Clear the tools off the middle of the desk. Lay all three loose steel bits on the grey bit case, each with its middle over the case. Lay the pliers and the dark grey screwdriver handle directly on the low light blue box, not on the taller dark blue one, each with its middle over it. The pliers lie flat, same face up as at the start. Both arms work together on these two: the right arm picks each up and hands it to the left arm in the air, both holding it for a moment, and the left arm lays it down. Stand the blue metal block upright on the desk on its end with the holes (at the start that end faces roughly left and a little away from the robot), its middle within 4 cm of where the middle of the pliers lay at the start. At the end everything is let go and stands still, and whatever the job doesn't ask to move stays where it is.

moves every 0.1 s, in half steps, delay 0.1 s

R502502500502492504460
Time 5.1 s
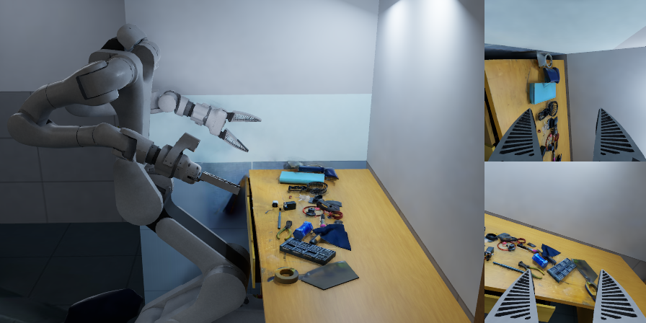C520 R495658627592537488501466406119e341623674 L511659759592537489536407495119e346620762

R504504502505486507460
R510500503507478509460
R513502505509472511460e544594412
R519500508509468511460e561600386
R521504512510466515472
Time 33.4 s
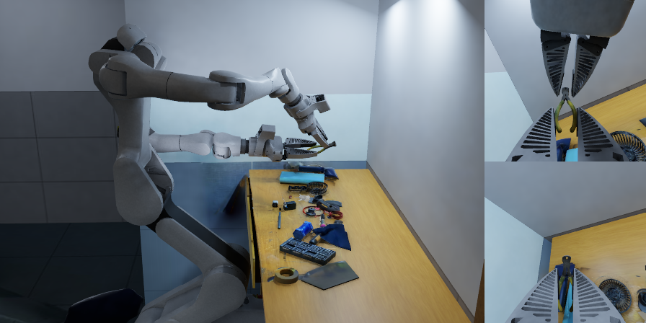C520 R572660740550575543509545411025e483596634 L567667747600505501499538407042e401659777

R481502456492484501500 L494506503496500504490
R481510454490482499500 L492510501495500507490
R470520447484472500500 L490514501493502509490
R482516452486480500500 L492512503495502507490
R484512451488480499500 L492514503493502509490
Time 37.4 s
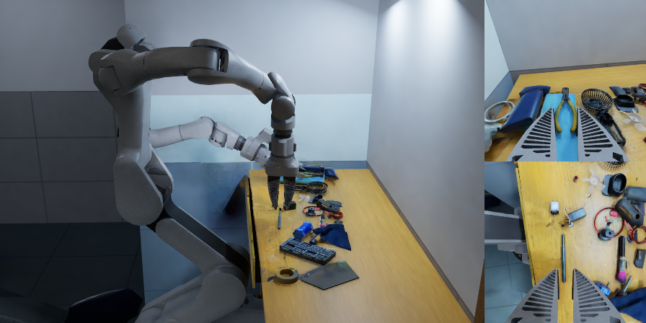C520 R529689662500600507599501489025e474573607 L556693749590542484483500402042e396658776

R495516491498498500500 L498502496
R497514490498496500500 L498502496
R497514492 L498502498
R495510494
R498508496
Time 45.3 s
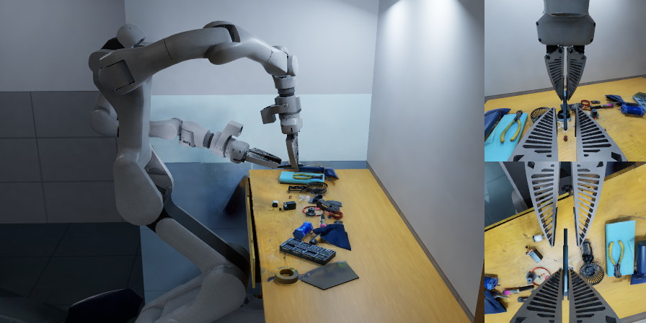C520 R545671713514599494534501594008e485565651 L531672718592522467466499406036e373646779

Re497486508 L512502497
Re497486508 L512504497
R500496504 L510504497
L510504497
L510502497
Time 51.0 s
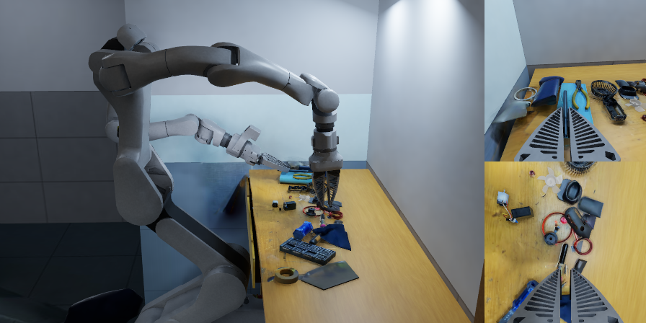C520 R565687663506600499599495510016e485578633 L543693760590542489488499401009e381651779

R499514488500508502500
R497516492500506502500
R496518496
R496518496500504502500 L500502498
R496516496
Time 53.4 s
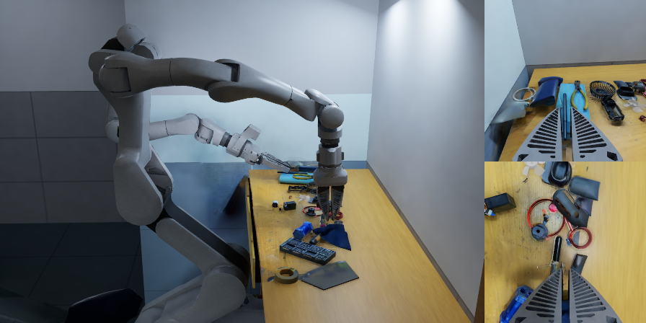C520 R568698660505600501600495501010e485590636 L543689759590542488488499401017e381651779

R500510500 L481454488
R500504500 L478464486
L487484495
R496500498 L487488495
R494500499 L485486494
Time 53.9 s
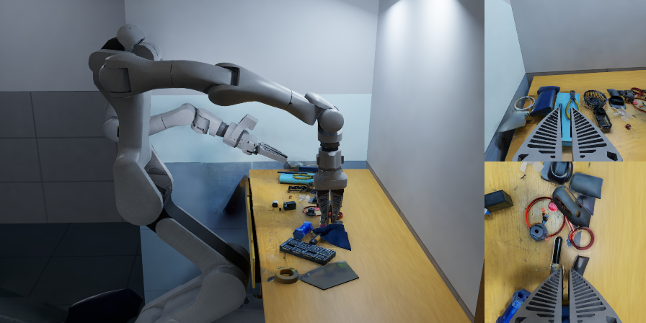C520 R567701660504600501600496502010e485592636 L539680756590541488488498401017e379650778

R498496496 L485486494
R504492496 L490494497
R500492496 L494500501
R498494498 L496502502
R500498496 L496502502
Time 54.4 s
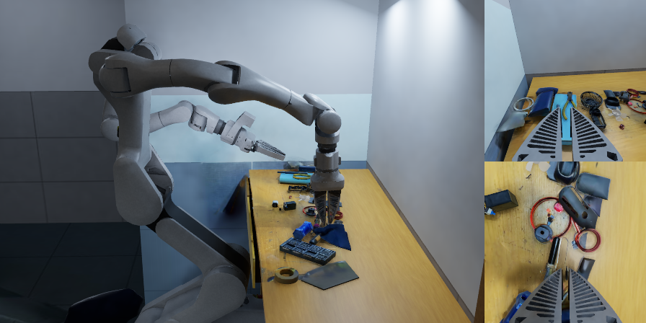C520 R565701660504600501600496503010e485591635 L538678755590541488488498401017e378650778

R504500496 L498502502
R506504497
R508506497
R504508500
R500506500
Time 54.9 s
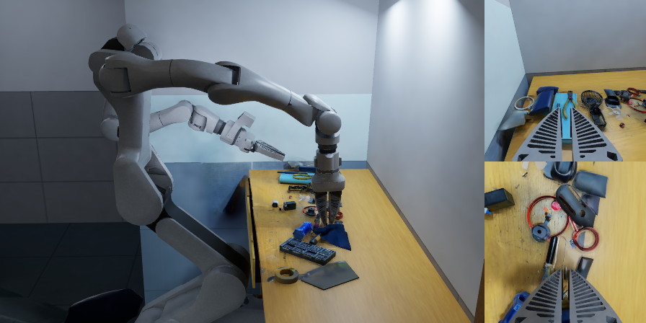C520 R567702660505600501600495501010e485591635 L537679755590542488488499401017e378650778

hold
hold
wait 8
R500502498498498500495
R500502498498498500495
R500502498498498500495
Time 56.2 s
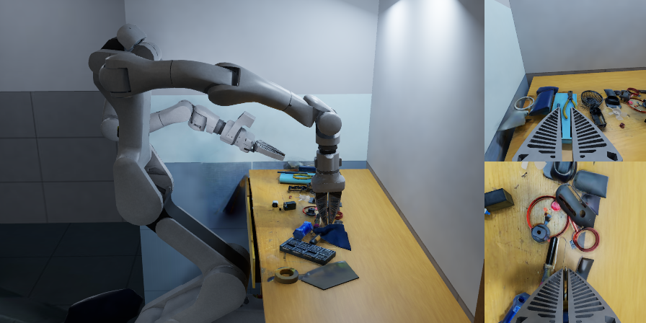C520 R567702660505600500600495502003e485592636 L537679755590542488488499401017e378650778

hold
hold
hold
R500500498500500500507
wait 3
R500476498
R500452498
R499424476500508500500
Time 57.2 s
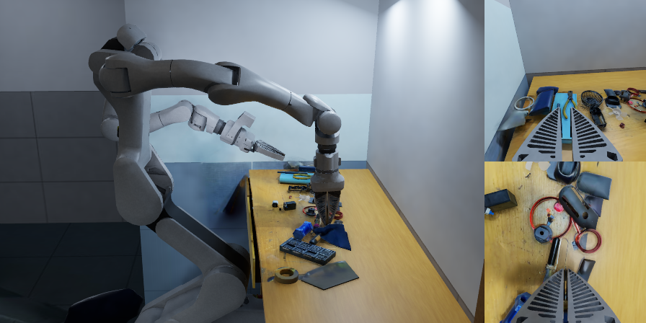C520 R565697660503600500600497503003e484587633 L537679755590542488488499401017e378650778

R493412457500516500500
R489436437500524500500
R486466429502526500500
R484484427502526500500
R490488451500520500500
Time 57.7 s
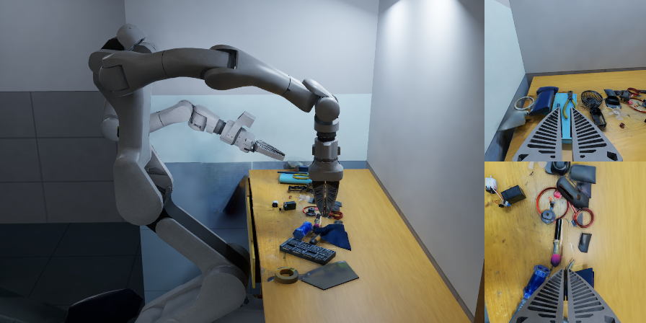C520 R561689646502600500599498486003e482578624 L537679755590542488488499401017e378650778

R490488451500520500500
R485490439502524500500
R481490426502526500500e478498452
R488492449502518500500e484502468
R486496449502520502500
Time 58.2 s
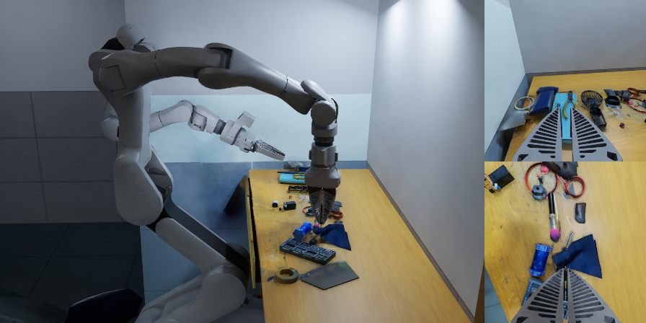C520 R557687632502600500595499469003e479576615 L537679755590542488488499401017e378650778

R481500440500524502500
R478498430500526502500
R487494453502518500500
R491504461502516500500
R492512463500516500500
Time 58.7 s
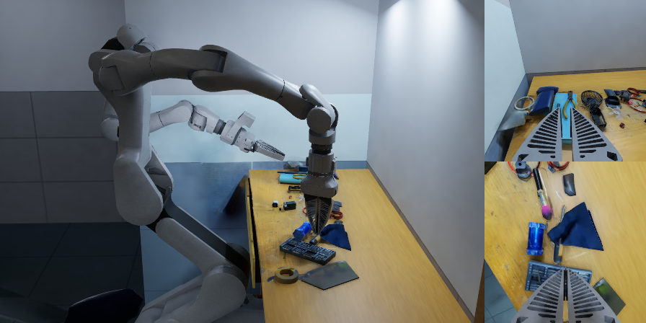C520 R552689618500600501588500453003e475577609 L537679755590542488488499401017e378650778

R490516463500516500500
R489516471502512500500
R492510479500508500500e493516489
R495514491e497520494
R496518496
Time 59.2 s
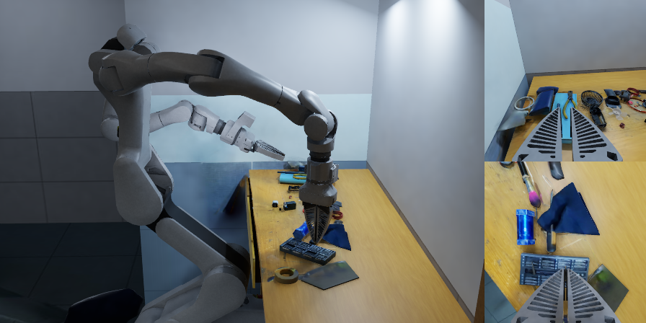C520 R550693613500600500585500447003e474580606 L537679755590542488488499401017e378650778

R498516496
R502510498502502500500
R504508500
R504508500
R502506502
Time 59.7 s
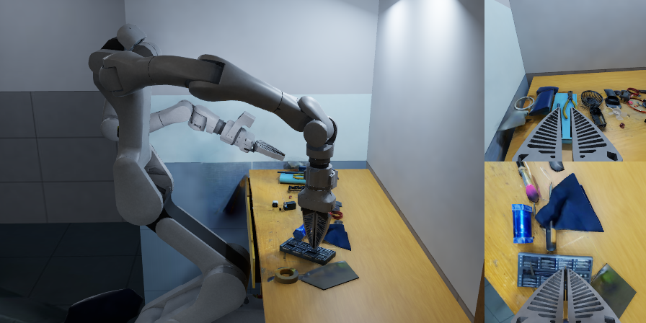C520 R550696612499600501585501447003e474582606 L537679755590542488488499401017e378650778

R504506502
R504504502
R504502502
R504498504
R506498503
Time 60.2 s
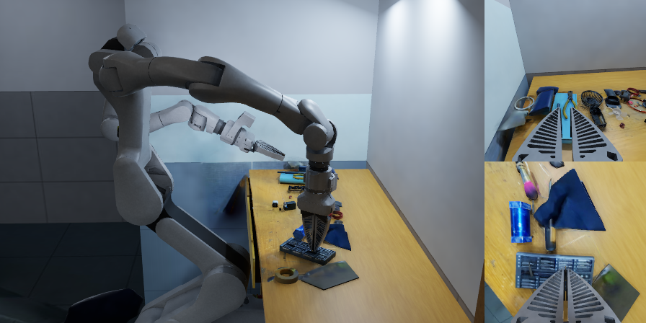C520 R550697612499600501584501447003e474583606 L537679755590542488488499401017e378650778

R506496503
R504496504
R502498504
hold
hold
hold
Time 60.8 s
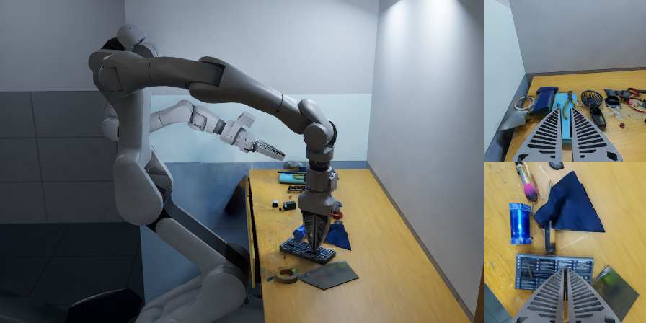C520 R550697612499600501585501447003e474583606 L537679755590542488488499401017e378650778

R502498500500502500536
R500498500500502500536
R500500500500502500519
hold
hold
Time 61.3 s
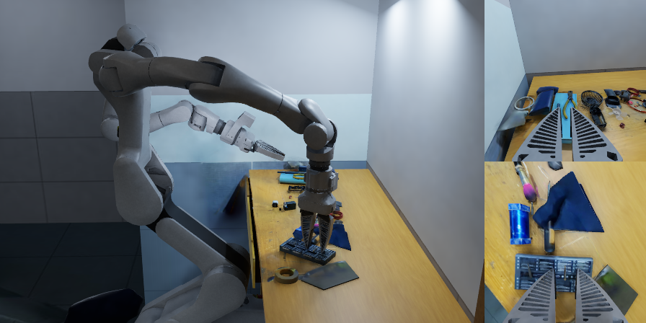C520 R550697612500600501584501446037e473582606 L537679755590542488488499401017e378650778

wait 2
R500478500
R500458500
R497444512507498491500
R495444523512496483500
R492460533520496478500
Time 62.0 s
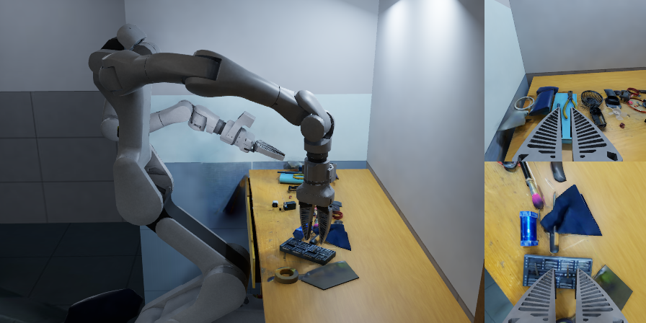C520 R549689616505600505585499448037e468578600 L537679755590542488488499401017e378650778

R492476539523496473500
R489490544525496473500
R489492548525496473500e410532436
R489494548525496473500e409542446
R480508540525496473500
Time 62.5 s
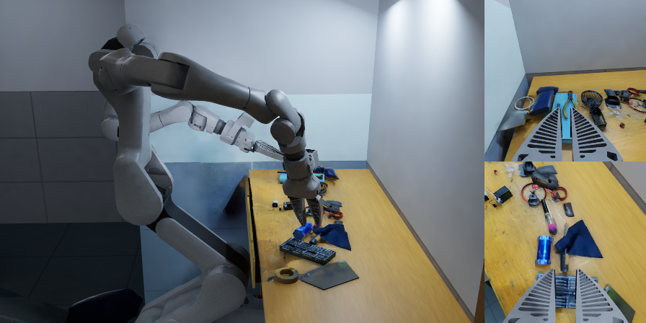C520 R548685628528592526586488450037e449580585 L537679755590542488488499401017e378650778

R480508540525496473500
R480506540525496475500
R480506540523496475500
R482508536520496480500
R485508528515496486500
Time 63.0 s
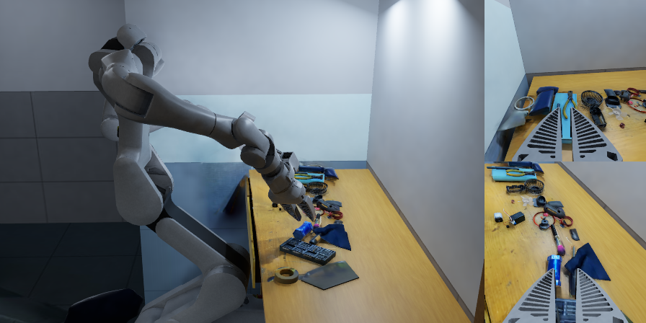C520 R545685638547576545584479449037e430589578 L537679755590542488488499401017e378650778

R486506522511498489500
R486506522511498489500
R488508519509498489500
R490508515507498491500
R489506513506496495500e496496498
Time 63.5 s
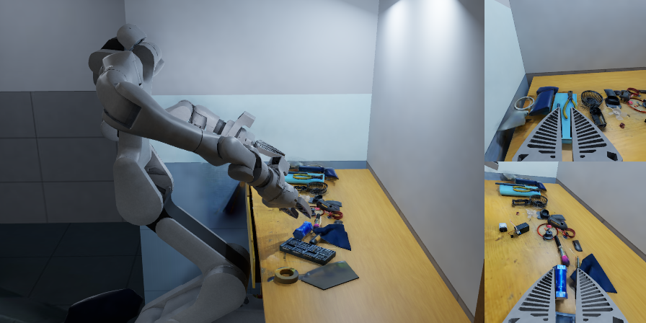C520 R543687643553567552582475449037e424592577 L537679755590542488488499401017e378650778

R489506511506496495500e498492500
R507488511505498491500
R504490514505498491500
R497498510503498494500
R493506505
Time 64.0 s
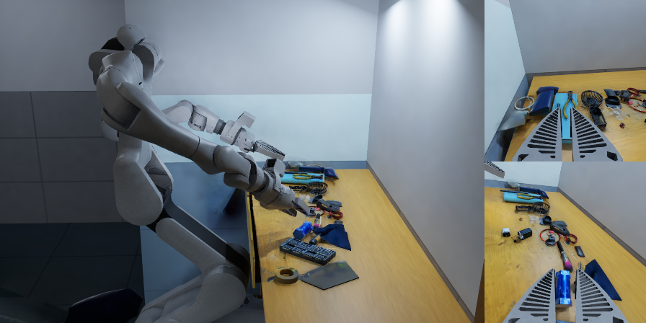C520 R544685646556562556581473449037e423592577 L537679755590542488488499401017e378650778

R494506501
R494506501
R494506501
R496504500
hold
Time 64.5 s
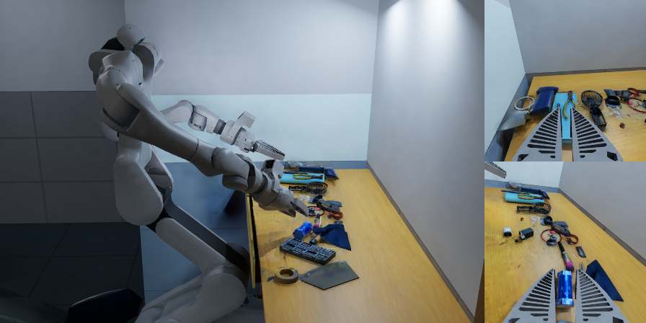C520 R543686646555562556582473449037e423593577 L537679755590542488488499401017e378650778

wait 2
R502516496
R505530493
R502526498
R502522502
R506520501
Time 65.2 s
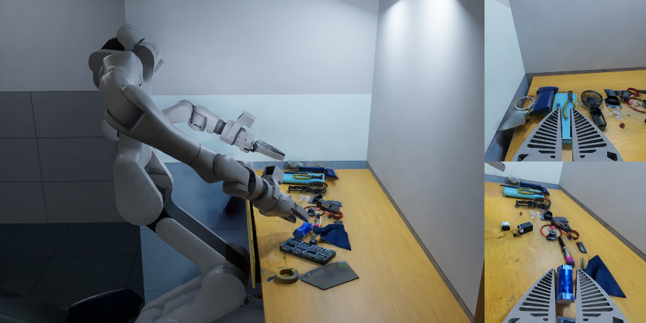C520 R543691644556562555582472449037e425593577 L537679755590542488488499401017e378650778

R506520501
R506514501e525492503
R506504501e520488502
R514494502
R514496502
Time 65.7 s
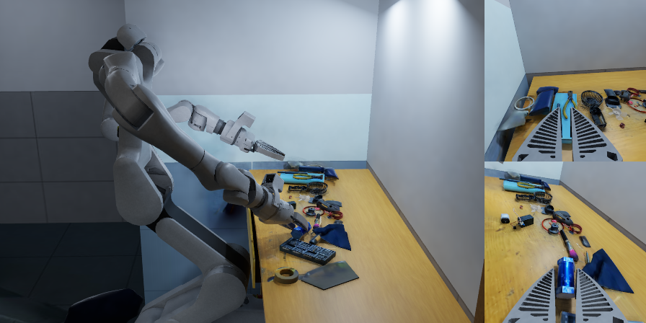C520 R544696644555562556582473449037e429593578 L537679755590542488488499401017e378650778

R508504501
R504506502
R504502502
R506500503e516492502
R506500503e518490502
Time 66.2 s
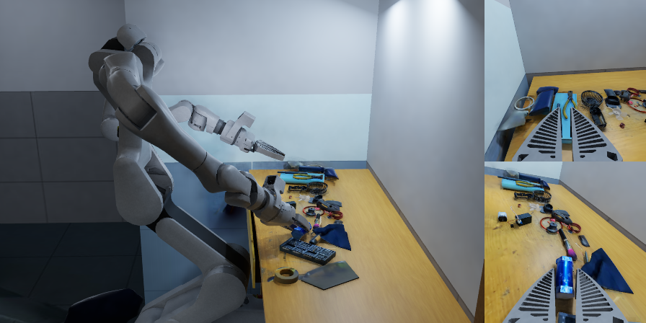C520 R543699644555563555582474449037e430593578 L537679755590542488488499401017e378650778

R512492503
R510490503
R506492501
R506492501
R506492501
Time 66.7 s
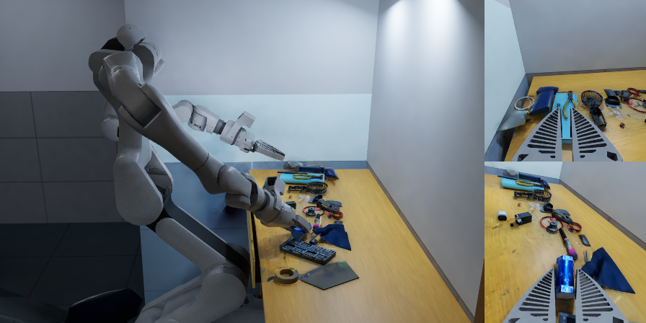C520 R545698644555562556582473449037e432592578 L537679755590542488488499401017e378650778

R504496502
R502498502
hold
hold
R502498500500498500462
R502498500500498500462
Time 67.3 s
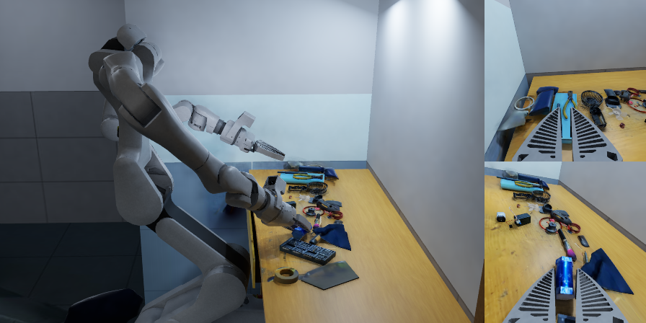C520 R545698644555562556582473449030e432592578 L537679755590542488488499401017e378650778

R500500500500500500470
R500500502502500500470
R500500500500500500470
hold
hold
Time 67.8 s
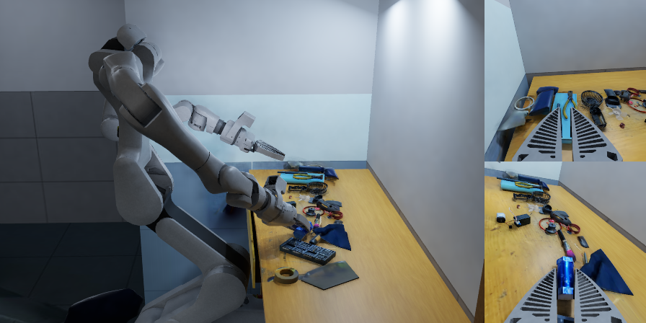C520 R545697644555562556582473449030e432591578 L537679755590542488488499401017e378650778

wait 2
R500476500
R500450500
R498452500484494502490
R496464500472488501490
R496474504466484502490
R494488505464484502490
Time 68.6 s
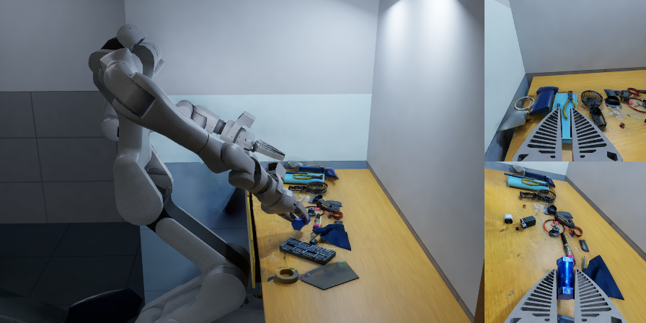C520 R543690645549573547586467462030e433583578 L537679755590542488488499401017e378650778

R493494505462484504490
R493498505462484504490e552446516
R493498505462482504490
R491498505462482502490
R491498505462482502490
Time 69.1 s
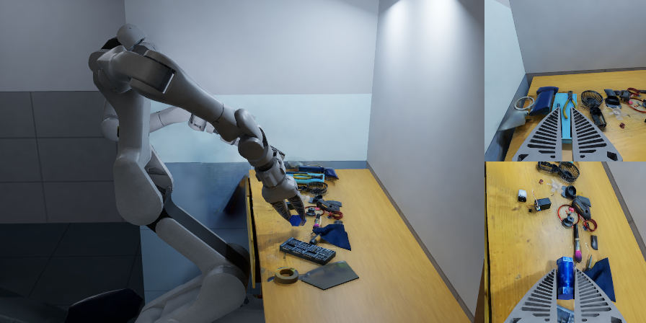C520 R540690646540588526592462487030e446571584 L537679755590542488488499401017e378650778

R493496507462484504490
R493496507462484504490
R489500505462482504490
R487502506462482504490
R487502506462484506490
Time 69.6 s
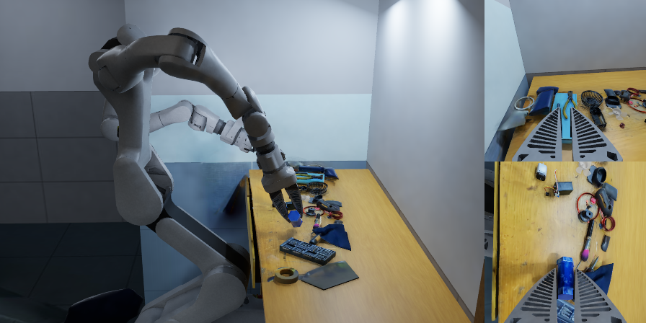C520 R538689647535594501593465512030e462562597 L537679755590542488488499401017e378650778

R483504506462484506490e565490573
R484506504460484507490e561496578
R484508502460484507490
R486506504462482504490
R487504506462482504490
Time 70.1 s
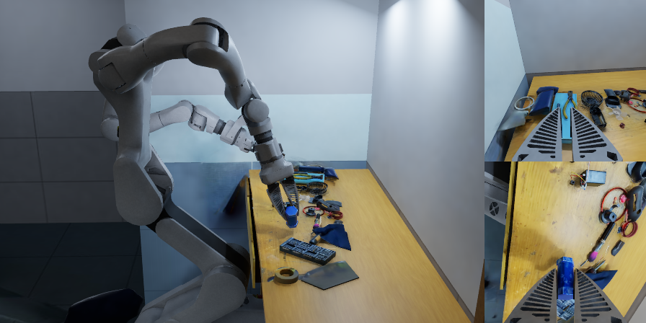C520 R535689648532591474591478535030e476559619 L537679755590542488488499401017e378650778

R487504508462482506490
R489504509462482506490
R493502507462482504490
R493506505464484504490
R493510505468486504490
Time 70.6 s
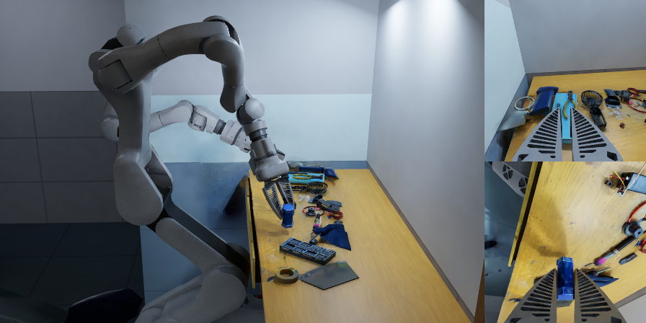C520 R532689649532582453586495550030e483560639 L537679755590542488488499401017e378650778

R496516504480490502490
R498518502492494499490
R500516498496498498490
R500514496
R500514496496500500490
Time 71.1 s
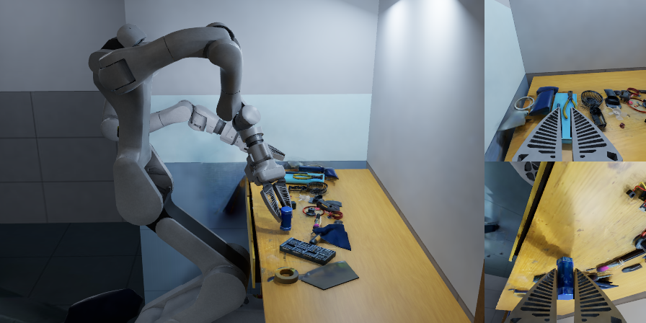C520 R531693650534578447584500554030e485565650 L537679755590542488488499401017e378650778

R500512496
R500510498
R502508496
R502506496
R502504496
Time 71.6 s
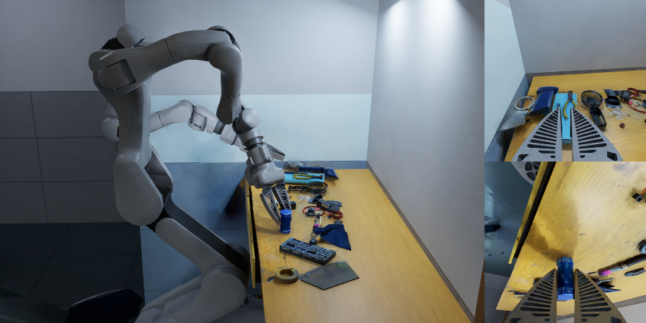C520 R531695650534578447584501554030e485567651 L537679755590542488488499401017e378650778

R504504498
R504502498
R504502498
R504502498
R502502496
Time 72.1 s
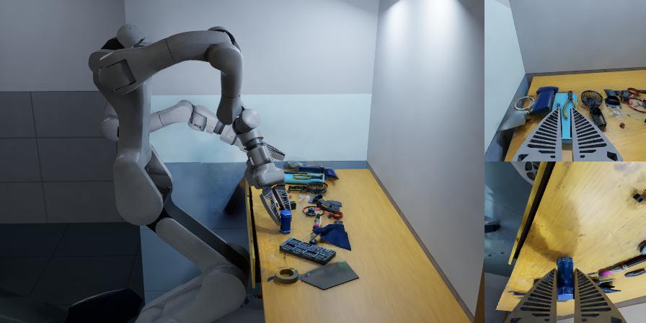C520 R532695650534577446584501554030e485567651 L537679755590542488488499401017e378650778

hold
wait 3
R500500500500498500518
R500500500500498500518
R500500500500500500517
hold
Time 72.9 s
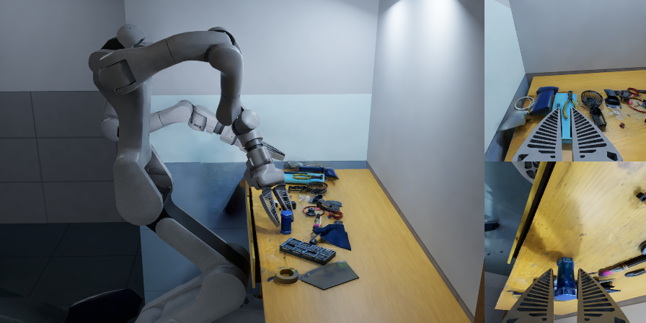C520 R532695650535577446584501555046e485567651 L537679755590542488488499401017e378650778

hold
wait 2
R491482513
R483466526
R481444542502504502500
R481432548506508501500
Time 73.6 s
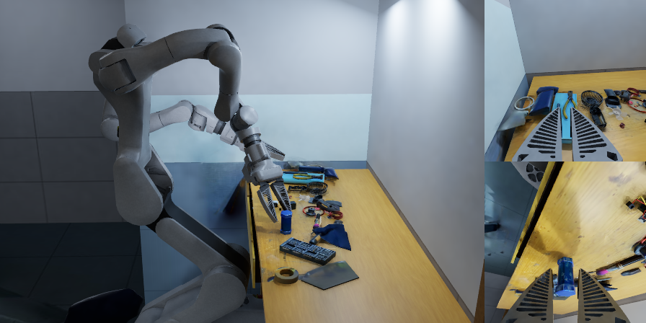C520 R528690654533578446584501554046e484564651 L537679755590542488488499401017e378650778

R507448540516516502500
R527472523523524503500
R540490514527528503500
R543500509529526505500
R543508505529528505500
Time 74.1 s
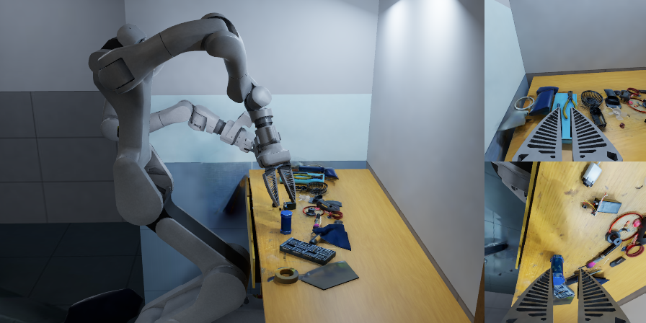C520 R535683661522588457593495537046e483559646 L537679755590542488488499401017e378650778

R541512503527528507500
R539514504527528507500
R541514505529528507500
R539516506529528507500
R539514508529526507500
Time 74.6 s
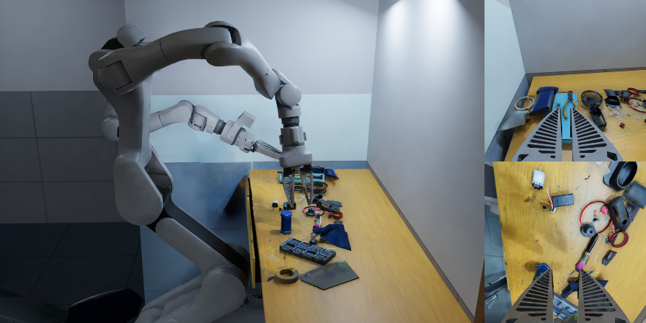C520 R548686661508597478599494509046e484567635 L537679755590542488488499401017e378650778

R539516510527526507500e503558471
R537518508525526505500e504560479
R520520500517516504500
R515516504514512502500
R517512510514512502500
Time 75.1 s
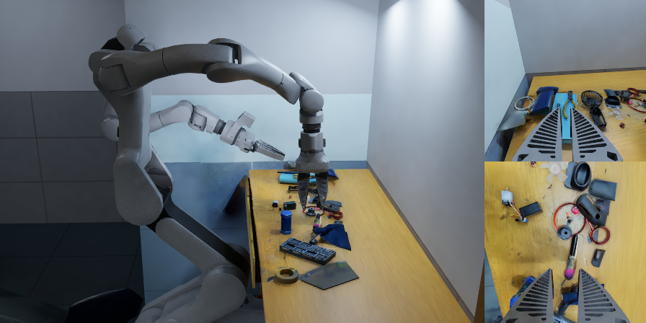C520 R555689661504600492600496493046e484576631 L537679755590542488488499401017e378650778

R515514506513512505500
R507510507508508503500
R501512510506504501500
R501512512
R503512508504502502500
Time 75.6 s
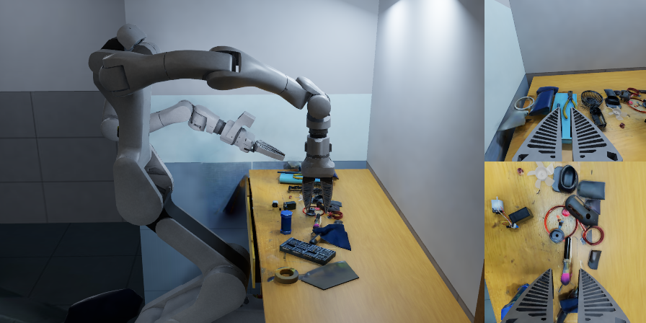C520 R558692661502600498599498486046e484581631 L537679755590542488488499401017e378650778

R503510510
R501510510504502502500
R501510510
R499506510
R497502510
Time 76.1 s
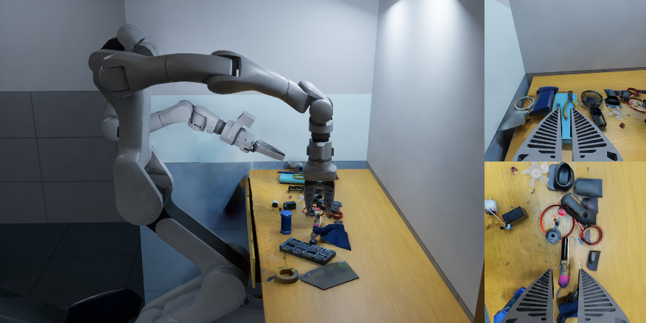C520 R559694661501600499599499485046e485583631 L537679755590542488488499401017e378650778

R497500510
R497500510
R497500510
R497500510
R497502506
R498502504
